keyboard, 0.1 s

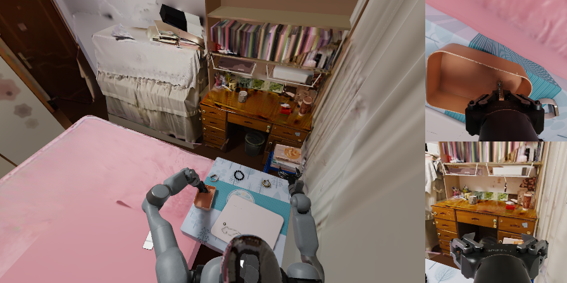R 476 1051 688, 11 24 96, 99 0 -11, 102. L -84 1318 641, 41 91 4, -9 0 100, 11. Camera 1332, -2 75 66, 100 3 0

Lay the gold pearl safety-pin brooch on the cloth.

L> d1 r3 w2 x11
